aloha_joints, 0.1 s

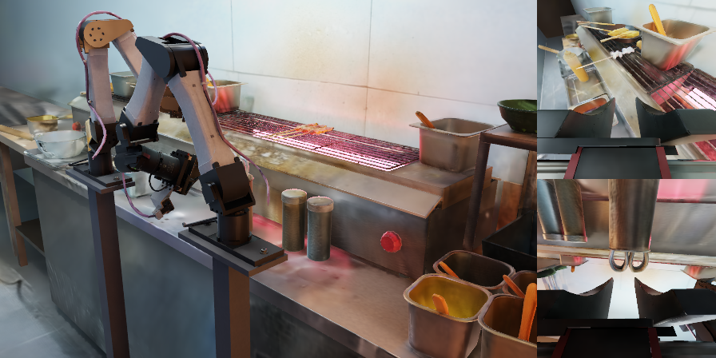R joints 91 120 64 -50 61 -76, 157 11 189, 88 -11 -47, 9 99 -6, 41. L joints -12 89 27 48 -71 -12, 333 382 257, 50 86 -7, 87 -50 -1, 40. Camera -578 -1022 575, 64 70 -32, 74 -68 0
[-0.208, 1.547, 0.475, 0.835, -1.246, -0.218, 0.46, 1.596, 2.088, 1.119, -0.876, 1.060, -1.333, 0.47]

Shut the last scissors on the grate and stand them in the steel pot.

[-0.208, 1.547, 0.475, 0.835, -1.246, -0.218, 0.47, 1.606, 2.053, 1.147, -0.892, 1.057, -1.327, 0.47]
